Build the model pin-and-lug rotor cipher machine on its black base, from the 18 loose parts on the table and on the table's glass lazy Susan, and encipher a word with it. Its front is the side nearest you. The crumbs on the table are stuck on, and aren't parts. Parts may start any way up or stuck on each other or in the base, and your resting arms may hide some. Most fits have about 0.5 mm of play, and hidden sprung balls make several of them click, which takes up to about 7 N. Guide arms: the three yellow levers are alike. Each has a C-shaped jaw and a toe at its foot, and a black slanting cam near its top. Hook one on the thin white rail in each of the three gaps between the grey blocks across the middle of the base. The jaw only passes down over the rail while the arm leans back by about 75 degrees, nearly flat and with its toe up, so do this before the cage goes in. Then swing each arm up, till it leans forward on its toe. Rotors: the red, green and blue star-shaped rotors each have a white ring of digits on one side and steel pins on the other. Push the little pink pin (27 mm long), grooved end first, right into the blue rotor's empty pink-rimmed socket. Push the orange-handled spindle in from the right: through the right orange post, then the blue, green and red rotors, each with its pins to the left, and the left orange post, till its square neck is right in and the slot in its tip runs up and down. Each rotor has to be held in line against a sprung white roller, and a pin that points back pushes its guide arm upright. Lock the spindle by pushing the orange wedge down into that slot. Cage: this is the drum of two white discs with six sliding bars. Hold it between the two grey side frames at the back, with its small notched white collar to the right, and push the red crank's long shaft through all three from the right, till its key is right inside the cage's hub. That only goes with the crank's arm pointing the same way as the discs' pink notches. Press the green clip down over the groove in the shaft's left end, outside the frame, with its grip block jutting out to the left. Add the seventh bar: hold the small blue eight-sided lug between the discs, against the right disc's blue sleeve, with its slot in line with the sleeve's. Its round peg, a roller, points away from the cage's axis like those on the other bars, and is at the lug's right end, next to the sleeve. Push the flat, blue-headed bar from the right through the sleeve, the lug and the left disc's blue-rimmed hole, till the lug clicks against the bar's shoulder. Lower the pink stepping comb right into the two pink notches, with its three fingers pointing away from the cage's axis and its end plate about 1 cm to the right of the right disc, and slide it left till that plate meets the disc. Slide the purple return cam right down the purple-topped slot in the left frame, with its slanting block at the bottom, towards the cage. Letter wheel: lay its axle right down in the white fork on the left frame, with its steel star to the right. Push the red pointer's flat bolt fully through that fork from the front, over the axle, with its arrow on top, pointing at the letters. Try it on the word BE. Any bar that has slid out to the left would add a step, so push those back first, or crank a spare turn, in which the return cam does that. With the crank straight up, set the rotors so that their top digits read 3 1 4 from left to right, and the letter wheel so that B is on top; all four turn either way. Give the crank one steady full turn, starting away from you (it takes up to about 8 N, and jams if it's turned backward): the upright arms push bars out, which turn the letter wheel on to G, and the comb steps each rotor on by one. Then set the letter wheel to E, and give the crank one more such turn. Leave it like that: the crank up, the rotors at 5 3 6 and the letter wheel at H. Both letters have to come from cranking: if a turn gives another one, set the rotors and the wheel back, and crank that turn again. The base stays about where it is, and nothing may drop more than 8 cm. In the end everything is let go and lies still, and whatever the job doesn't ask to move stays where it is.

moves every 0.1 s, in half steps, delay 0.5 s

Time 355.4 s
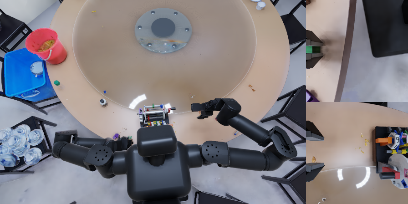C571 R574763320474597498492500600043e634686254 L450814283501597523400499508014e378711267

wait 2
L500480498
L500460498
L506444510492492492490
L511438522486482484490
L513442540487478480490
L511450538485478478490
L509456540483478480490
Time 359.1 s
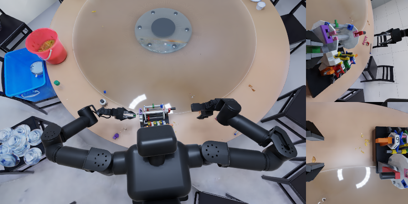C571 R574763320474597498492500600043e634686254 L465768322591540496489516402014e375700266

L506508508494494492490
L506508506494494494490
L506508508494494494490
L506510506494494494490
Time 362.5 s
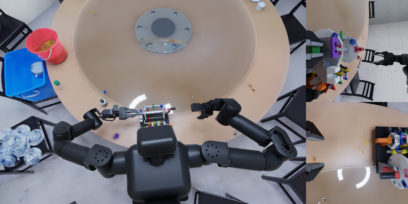C571 R574763320474597498492500600043e634686254 L469775328597525508508500400014e379709272

L498510500
L498510500
L498510500
L498510500
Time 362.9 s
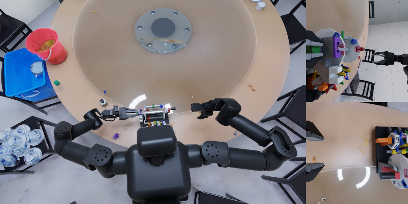C571 R574763320474597498492500600043e634686254 L469777328597524508508500400014e380710273

L498510500
L498510500
L498510500
L498510500
L498510500
L498510500
L498510500
R516500508494514502495 L500506500498498502521
R533502517488528504495 L500500500498498502521
R545502525490536504500 L500496498498500500516
R547502525490538504500
R551504522490538504500 L482494499
R553506522490538502500 L464490497
R550508514490536500500 L444484496
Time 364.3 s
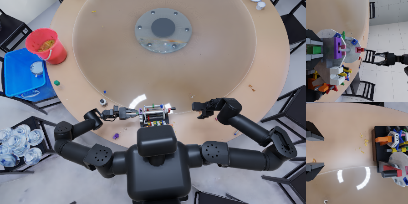C571 R576763321472596496499504600040e634686254 L469777328596525508509500400023e380710273

R544506511492532500500 L434480492500500502500
R534506509494524500500 L442484494
R534506507494522498500 L446482488502498506500
R536508505494524498500 L441478476500500508500
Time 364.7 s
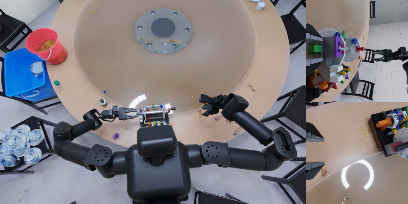C571 R585764325468595496526513596039e634686254 L467776327597525508508499400033e379709271

R536508505494524500500 L437476472500500508500
R522504503496516500500 L463484483
R524506501496516498500 L465484479500500504500
R532508501494522498500 L455478467498502508500
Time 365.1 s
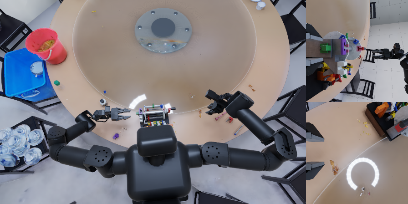C571 R594766327467594498546518587039e634686254 L455773325596526508508499400033e376706265

R538510501492524498500 L441476466498500510500
R524506501496514498500 L465480483
R524506499496516498500 L465482481502500506500
R532510497494522498500 L455476467500502510500
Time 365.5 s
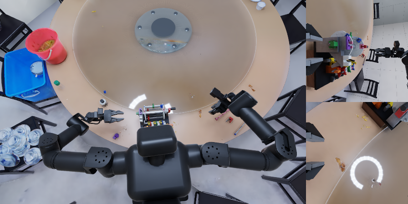C571 R600767328467594499558521579039e634686254 L444770320595531508508499400033e373700256

R540512497494524496500 L443474464500500512500
R524506497496516498500 L467480479502500506500
R532510495494522498500 L490490496
R550516491490532496500 L502494502
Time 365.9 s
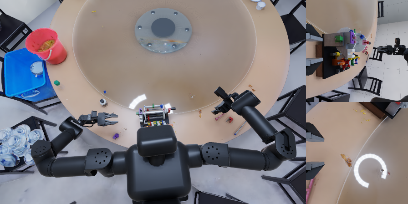C571 R606769327468595499568524569039e634687254 L435766314593536507508498400033e371696247

R560520484488538494500 L502496502
R558522484488538494500
R555522480488536492500
R555522476486536492500
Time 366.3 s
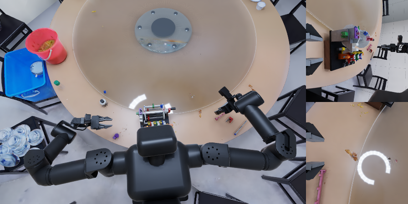C571 R612771327470595500578525557039e634687255 L427763308591541506508498400033e371692238

R553524474486538494500
R553524472488538492500
R551526468486536492500
R549526467486536494500
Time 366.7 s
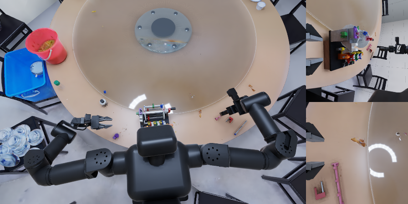C571 R624775323473596499591526532038e634688256 L427763308591541506507499400033e371692238

R549528463486536494500
R549528461484538492500
R545530459484538492500
R543532457484536494500
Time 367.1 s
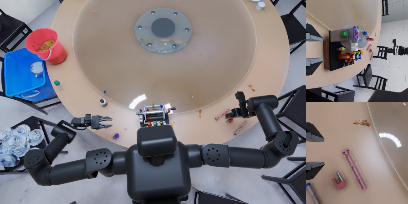C571 R634780318478597496597522503038e634688257 L427763308591541506507499400033e371692238

R541536453484536494500
R539536453484536492500
R537538453484536492500
R533536457486532494500
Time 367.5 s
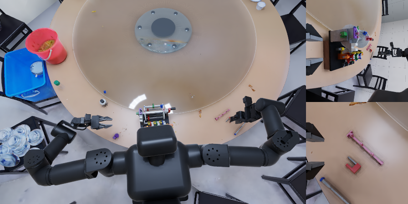C571 R644786310480598492595517474038e633689260 L427763308591541506507499400033e371692238

R525528465490522496500
R517524473492514496500
R509524480494512498500
R507522482496510498500
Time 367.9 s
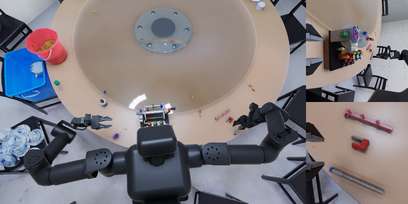C571 R651793302481597487585509448038e633690263 L427763308591541506507499400033e371692238

R508518484496508498500
R506514486496506498500
R506512490498506500500
R506510490498504500500
